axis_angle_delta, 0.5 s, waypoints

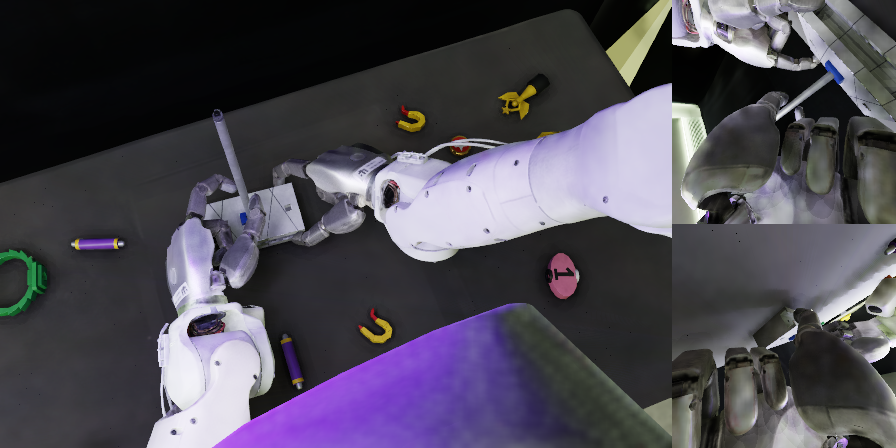R 518 -44 15, 6 64 -76, -100 10 0, 69, tips -38 -56 204, -37 -138 202, -14 -76 99, 6 -79 90, 22 -88 79. L 529 18 100, 60 -76 -26, 79 62 1, 22, tips -43 80 195, -40 110 194, -18 73 100, 1 74 93, 22 80 85. Camera 187 29 789, 35 -14 -93, -37 -93 0

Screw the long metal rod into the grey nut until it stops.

right position: 0.0 0.0 0.0; rotation: -0.49 -0.05 -0.87 0.1; gripper: 2.6; thumb: 0.0 0.0 0.0; index: 0.0 0.0 0.0
left position: -0.1 -0.1 0.0; rotation: -0.03 -0.02 1.00 13.6; gripper: 0.0; thumb: 0.4 0.7 -0.3; index: 0.2 -0.8 -0.4; ring: 0.0 0.0 0.0
